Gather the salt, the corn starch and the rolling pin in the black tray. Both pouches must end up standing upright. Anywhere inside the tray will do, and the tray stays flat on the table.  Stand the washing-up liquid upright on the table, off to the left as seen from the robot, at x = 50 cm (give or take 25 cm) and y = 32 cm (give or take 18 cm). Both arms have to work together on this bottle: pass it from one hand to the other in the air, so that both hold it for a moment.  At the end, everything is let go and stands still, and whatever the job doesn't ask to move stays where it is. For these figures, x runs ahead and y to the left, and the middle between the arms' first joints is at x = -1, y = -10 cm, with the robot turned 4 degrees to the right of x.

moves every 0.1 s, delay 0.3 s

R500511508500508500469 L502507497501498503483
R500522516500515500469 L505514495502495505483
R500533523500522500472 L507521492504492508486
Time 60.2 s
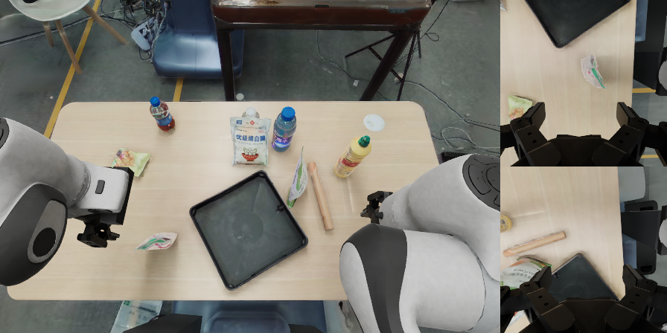C567 R561648272499600500488500401085e549563155 L433647285502600500495501400085e426562166

R500543527498525500482 L507527490504491510495
R499547528498527500491 L505530487505491511500
R499547529497527500500 L503529487506490511500
R499546530498527501500 L502528487506490511500
R499545530498527501500 L501527487507490511500
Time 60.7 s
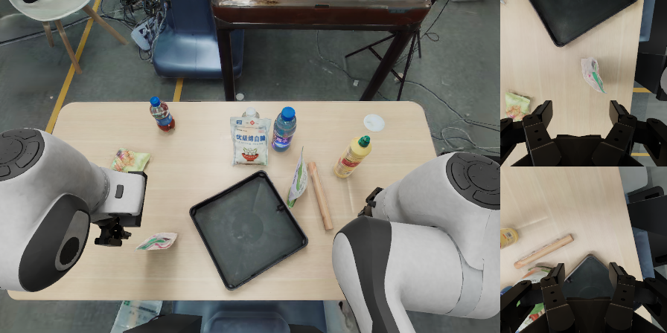C567 R561654278500600502468502405054e549560161 L436652284496600502501502400068e427562166

R499544531498528501500 L500527487507490512500
R499543531498528501500 L499527487507489512500
R499543532498528501500 L499527488507489512500
R499544532499527501500 L498527489507490511500
R499545532499527501500 L498527490506490511500
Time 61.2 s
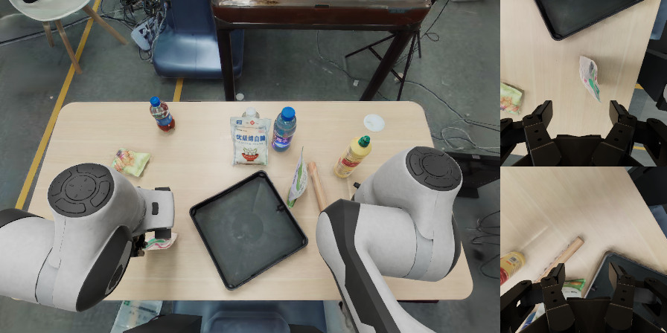C567 R561669287501600501439501421054e548556179 L440662280484599505512507401068e431563164

R499546531498527501500 L498528491506490511500
R499547530498527501500 L497529493506490511500
R500548530498527501500 L497531494505490511500
R501549528499527500500 L495531496504492508500
R501548525499525500500 L493530499502495506500
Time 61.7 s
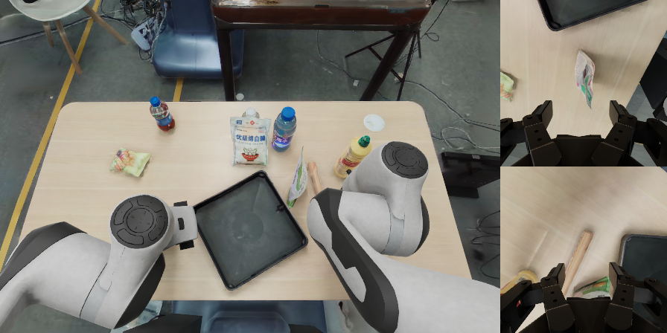C567 R561683296500600501416501446054e551555197 L443670276470595508522515404068e435564164

R500538520499519500500 L492524500501497503500
R500535515499514500500 L492519501
R500530512499510500500 L493514501
R501528510499508500500 L493512501
R501525508499507499500 L493510501
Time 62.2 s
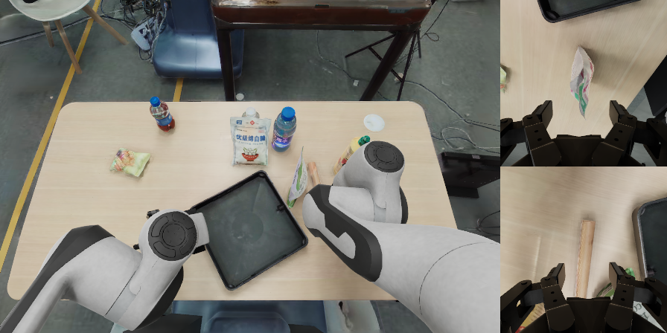C567 R560697303500600501404500473054e555558214 L443679274463592509527520406068e440562168

R502523507499506499500 L493510501
R502518506500504499500 L494508500
R502516505 L495508500
R502515504 L495508500
R502516504 L494509500
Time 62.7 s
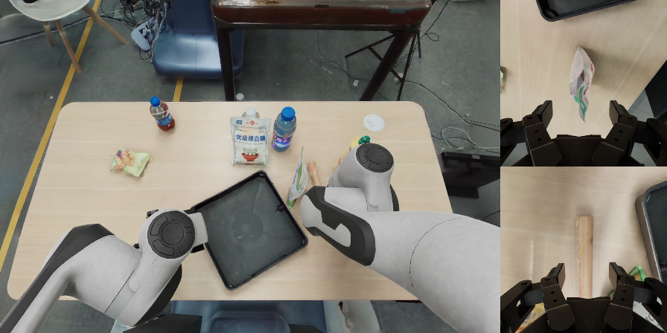C567 R560704305500600500402500482054e557561222 L442681275463592509528520406068e440561171

R502517504 L494509500
R502516503 L494509500
R501514503 L494508500
R501511504 L495507500
R501509504 L495506500
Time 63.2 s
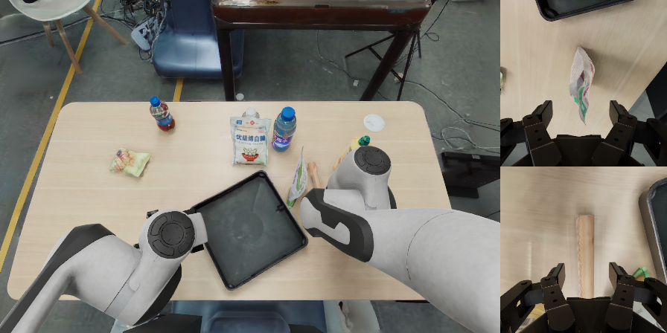C567 R560707306500600500401500483054e558562225 L441682275463592509528520406068e441561172

R501508504 L495506500
R501507503 L496505499
R500507503 L497504499
R499505502 L499502500
R499503501
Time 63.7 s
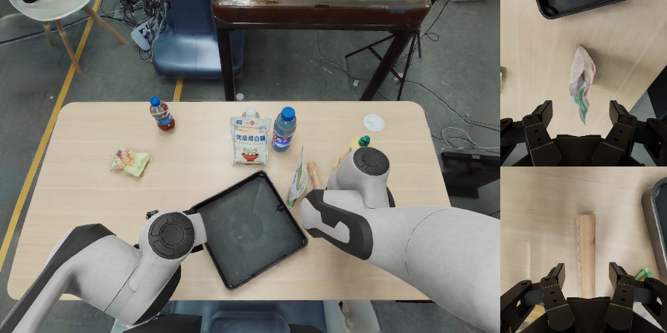C567 R560709306500600500401500483054e558563226 L440683275462592509528521406068e441560173

hold
hold
hold
hold
hold
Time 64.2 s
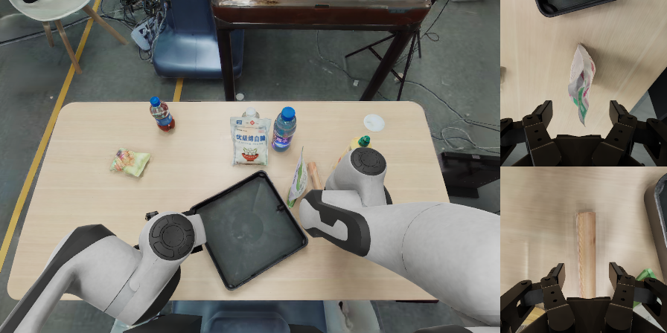C567 R560711306501600500401500484054e558564228 L440684275462592509528521406068e441560174

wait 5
R499507499
R499515499
R498516499
R498521499
R498522499
R499520499
R499518500
R499516501
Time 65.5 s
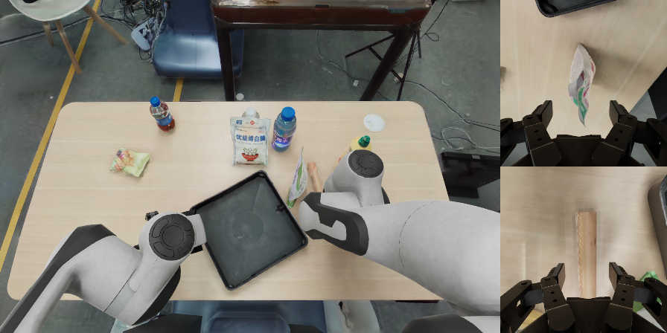C567 R560713307501600500401501483054e559565230 L440684275462592509528521406068e441560174

R499515502
R499512502
R500512503
R500513503
R500512503
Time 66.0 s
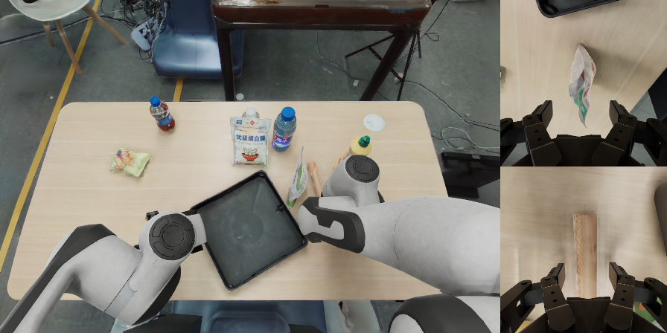C567 R560718306501600500401501483054e559567234 L440684275462592509528521406068e441560174

R500510503
R499508503
R499506504
R500505504
R500505503
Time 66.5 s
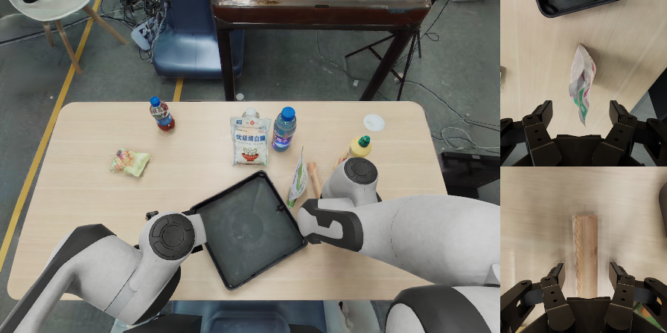C567 R560720305501600500401501483054e559568236 L440684275462592509528521406068e441560174

R500504502
R500503501
hold
hold
hold
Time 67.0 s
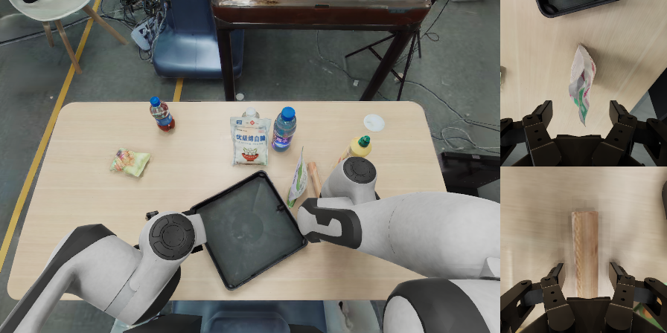C567 R560722306501600500401501483054e560569237 L440684275462592509528521406068e441560174

R500499500500500500460
R500499500500500500460
R500499499500500500460
R501499497499500501460
R503501496499501501469
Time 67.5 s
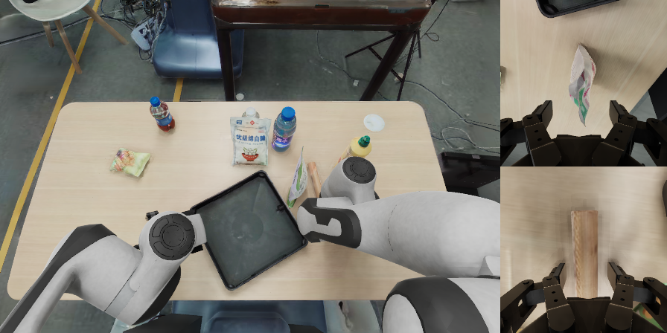C567 R560722307501600500401501483046e560570237 L440684275462592509528521406068e441560174

R504501496499501501475
R504501496499501501475
R504501496499501501475
R504501496
R504501496
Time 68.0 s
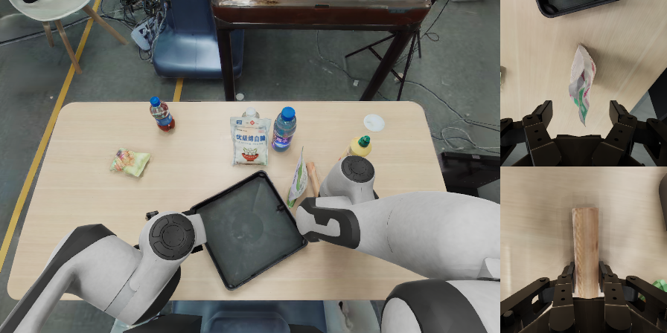C567 R559721307501600501401501483026e559569236 L440684275462592509528521406068e441560174

R504501496
R504501496
R504501496
R504501496
R504501496
R503501496
R503501496
R503483496
R503464496
R500441496
R497420498
R493408497
R492427495
R491429491
R487430488
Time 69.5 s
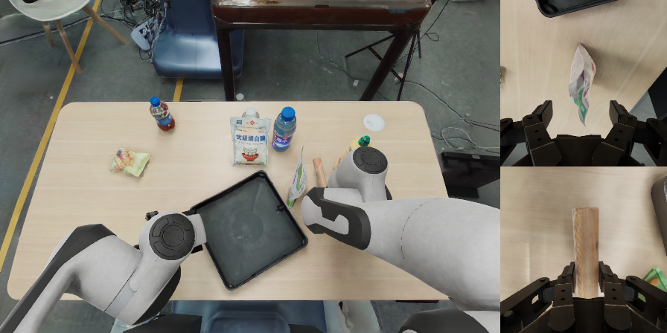C567 R562710308500600499401500486026e559565229 L440684275462592509528521406068e441560174

R483425485
R472421483500497500490
R463420481500496500490
R454436477500495500490
R450452475500495500490
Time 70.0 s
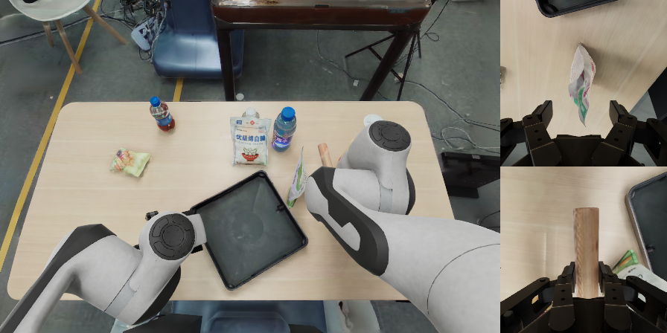C567 R560685308500600499401500486026e554557210 L440684275462592509528521406068e441560174

R449466473500496500490
R462479477
R462490475
R461496474500499500490
R454500472500498500490
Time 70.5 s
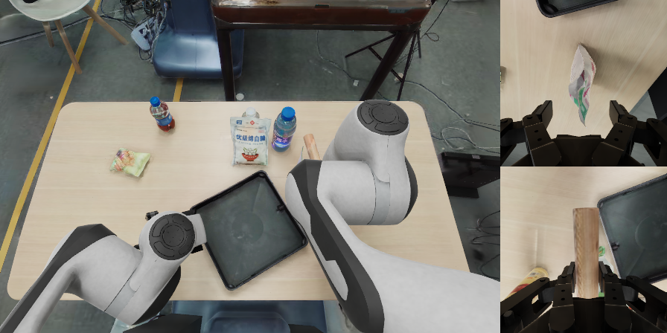C567 R546666303501600500402501481026e548555194 L440684275462592509528521406068e441560174

R462499475
R464506476
R466514477501499500490
R464521478501498500490
R472517482
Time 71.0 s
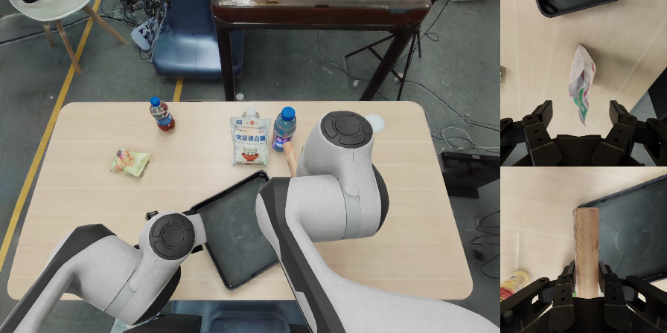C567 R533666297501600499402500478026e546555190 L440684275462592509528521406068e441560174

R475524485
R478531489502499501490
R478540489501498501490
R482533490
R484536492
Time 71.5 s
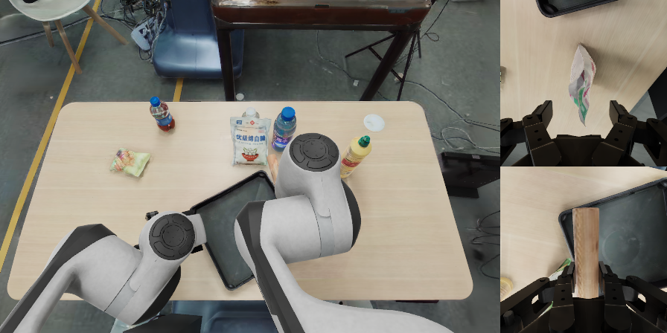C567 R524673292501600499403501476026e545555189 L440684275462592509528521406068e441560174

R487538495501499500490
R488544495501498500490
R491535495
R493538496
R494539498501497499490
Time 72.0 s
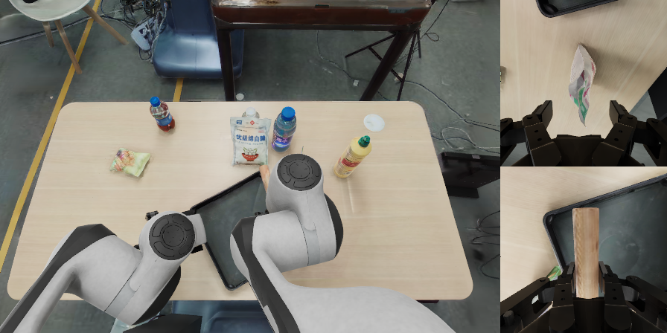C567 R520687290500600499403500475026e545555198 L440684275462592509528521406068e441560174

R495544498501497499490
R496535498
R497535498
R497531500
R498528501
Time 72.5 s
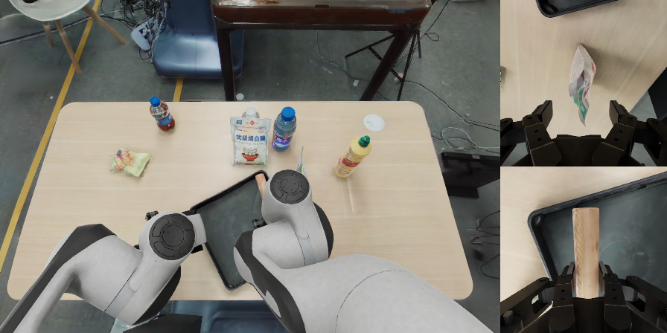C567 R519701289500600499404500473026e546557211 L440684275462592509528521406068e441560174

R498525501501498500490
R497521502
R496516503
R495512503
R494510503
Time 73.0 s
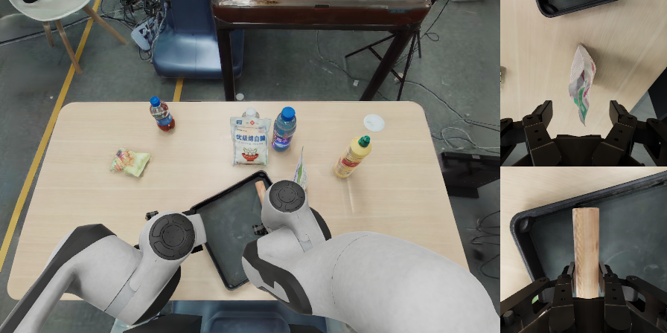C567 R519713288500600498404500472026e548561223 L440684275462592509528521406068e441560174

R494508503
R494508502
R494508502
R494507502e490504506
R494504502e490503503
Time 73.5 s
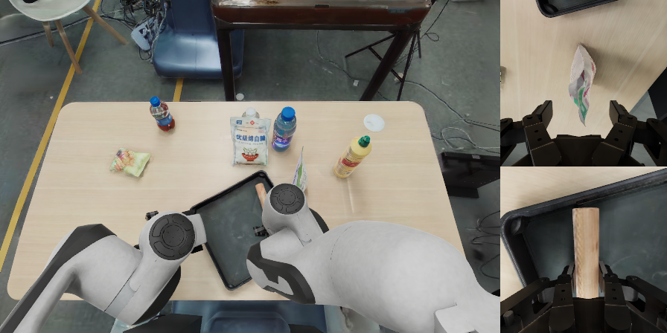C567 R519718288500600498404499472026e548564228 L440684275462592509528521406068e441560174

R494502502
R494501501
R494501500
R495501500
R495501500
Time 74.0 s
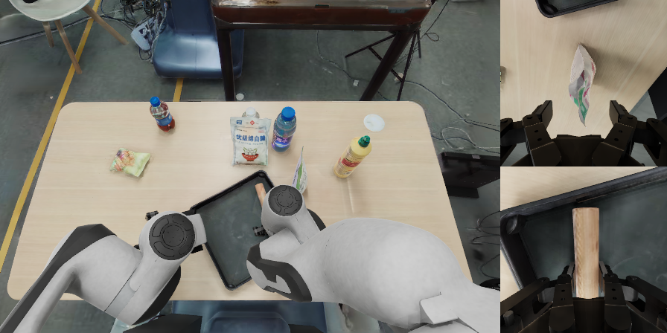C567 R519720288501600499404500471026e547565230 L440684275462592509528521406068e441560174

R495501500
R495501500
R495501500
R495501500
R495501500
R495501500
R495501500
R495501500501500500517
R495501500501500500517
R495501500501500501517
R494501500501500501510
R495500499
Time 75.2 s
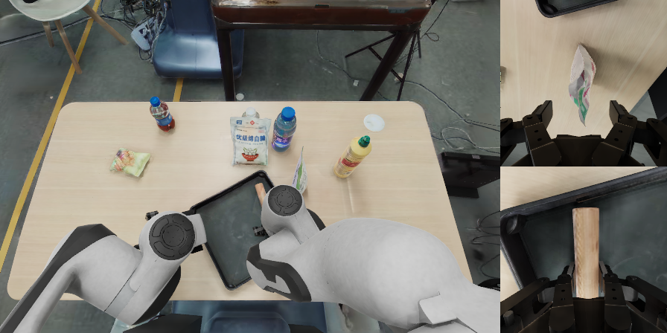C567 R519720288501600499404501471029e546565230 L440684275462592509528521406068e441560174

R496499499
R498499499
hold
hold
hold
